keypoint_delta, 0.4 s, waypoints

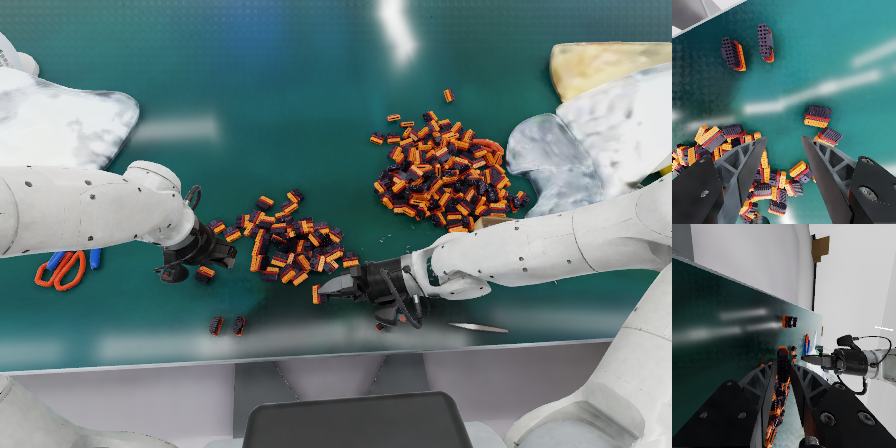R -18 632 203, -91 40 -5, -40 -91 -2, 14. L -242 649 266, 11 99 3, -96 10 24, 43. Camera 713, 0 88 48, 100 0 0

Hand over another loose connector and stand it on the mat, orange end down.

R500498497503503500507517500 L466510498472495505474508481
